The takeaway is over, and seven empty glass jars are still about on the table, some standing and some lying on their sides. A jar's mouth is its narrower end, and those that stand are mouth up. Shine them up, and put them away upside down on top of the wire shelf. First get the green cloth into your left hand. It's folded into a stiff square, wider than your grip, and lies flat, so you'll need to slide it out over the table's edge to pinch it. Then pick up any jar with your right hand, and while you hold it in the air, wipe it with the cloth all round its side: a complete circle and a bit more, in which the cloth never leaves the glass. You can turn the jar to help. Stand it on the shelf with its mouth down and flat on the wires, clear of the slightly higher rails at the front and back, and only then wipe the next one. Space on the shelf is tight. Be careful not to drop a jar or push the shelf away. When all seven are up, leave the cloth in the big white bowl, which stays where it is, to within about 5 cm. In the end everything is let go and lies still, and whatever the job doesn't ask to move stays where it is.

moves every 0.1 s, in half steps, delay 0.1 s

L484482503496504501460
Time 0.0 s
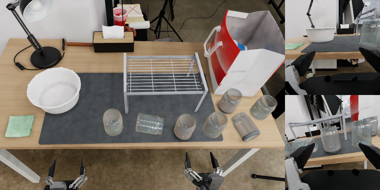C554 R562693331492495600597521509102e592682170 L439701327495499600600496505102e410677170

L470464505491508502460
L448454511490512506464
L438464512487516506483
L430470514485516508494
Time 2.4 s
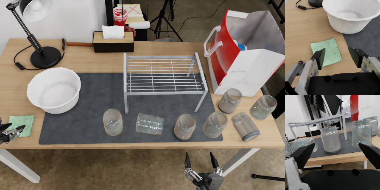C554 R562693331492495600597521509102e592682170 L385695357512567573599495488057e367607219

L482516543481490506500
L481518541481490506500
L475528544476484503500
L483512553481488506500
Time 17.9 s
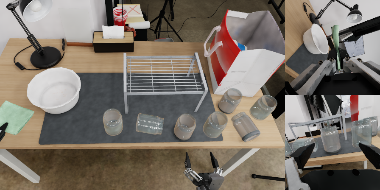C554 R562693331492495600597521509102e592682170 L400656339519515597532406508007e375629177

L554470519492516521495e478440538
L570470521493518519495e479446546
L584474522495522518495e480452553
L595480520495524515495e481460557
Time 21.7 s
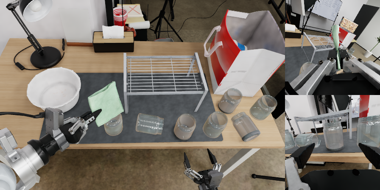C554 R560698334477495597596513523102e600681176 L477631337566516573572461443007e369639214

R497524524498490483500 L501500499552514555495
R496510528500496492500 L497502500531508534495
R490506525 L497500503521504524495
R492506521500498497500 L499500501517504519495
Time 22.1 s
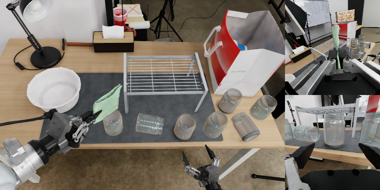C554 R560702339471498596596503529102e604682181 L477631337567516573572509432007e368632213

R493506517 L500500500515504516495
R495504515500498497500 L499500501513502515495
R495504515 L499498501513502512495
R495504515499498496500 L500498500515504514495
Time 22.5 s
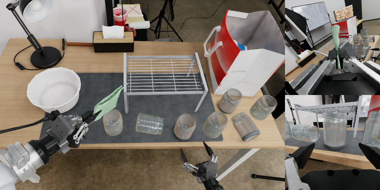C554 R559702342470498595595502530102e604684185 L477631337566516573569525432006e367630214

R497504511 L500502500511504512495
R498502507 L499500501505502506495
hold
hold
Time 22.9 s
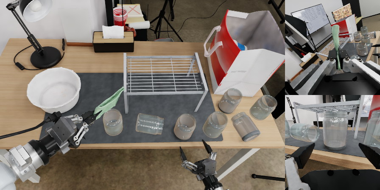C554 R558703344470499595595501530102e604685187 L478631337567516573566533432006e367629214

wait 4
R493500517
R487500533
R483496544
R488498543
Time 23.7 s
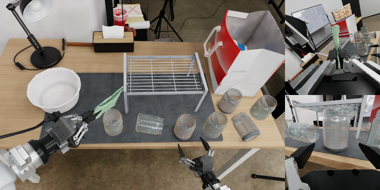C554 R556703348469500595595500531102e603687190 L477631337567516573566533433006e367629214

R491498538
R493500531
R495500518
R495500515
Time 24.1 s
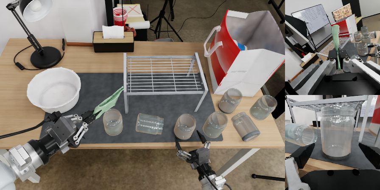C554 R554703355469499595595500531102e601690197 L477631337567516573566534433006e367629214

R495500515
R496498517
R498500515
R498500515
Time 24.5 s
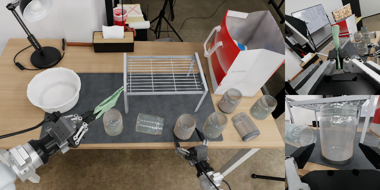C554 R553703357469499595595500531102e600691200 L477631337567515573566534433006e367629214

R496500514
R498500510
R500500506500500500460
R501500501500502500460
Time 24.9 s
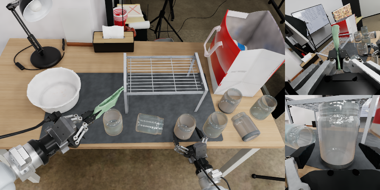C554 R553703360469499595595500531097e599692202 L477631337567515573566534433006e367629214

R500500500500500500460
R499500499501500501460
R499500499501500501460
R500500500500500500460
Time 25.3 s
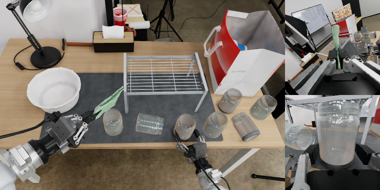C554 R552703360469499595595500531075e599692202 L477631337567515573566534433006e367629214

hold
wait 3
R496470498499498496490 L500500500527506530495
R490442498496496493490 L500500500556512560495
R492440500 L501500499541510543495
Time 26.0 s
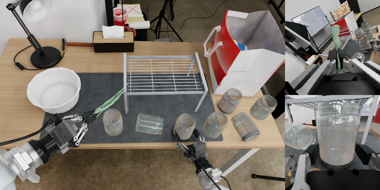C554 R552701360469502595595499531075e601692202 L477631337566515573557553437006e367628214

R475440496501490486490 L503502497541510546495
R461444492494484473490 L500500500561514566495
R450428491498478467490 L501498499569518575495
R447428491499476469490 L501502499569516575495
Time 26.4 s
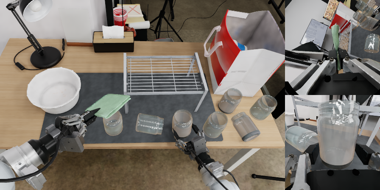C554 R547693358462512592591488539075e608687205 L478631337567515573520591464006e367625214

R448436490497474470490 L500500500569516575495
R448434490499474472490 L504500496569518575495
R450436491502472472490 L503498497569518575495
R448440493502472472490 L503498497569516572495
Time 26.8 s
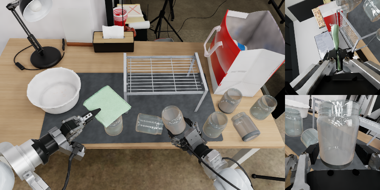C554 R537683356450525583578471556075e618680216 L477632337567515572463592515006e366624214

R452442494502472472490 L504496496569516572495
R450440491501470475490 L506500495569518575495
R454442493501470475490 L504498496569518575495
R452444494503470473490e525440585 L503500497568518573495
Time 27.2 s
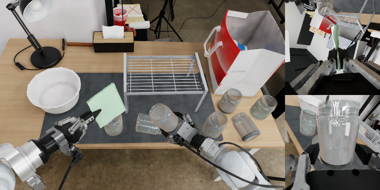C554 R528675353440538571558459571075e624671231 L477632337568515572429538559006e366623214

R455446497504470475490e518438586 L504500496569518575495
R456450496504468475490 L504500496569516575495
R459452499506470476490 L506498495568518573495
R460450501506470476490 L506500495568518573495
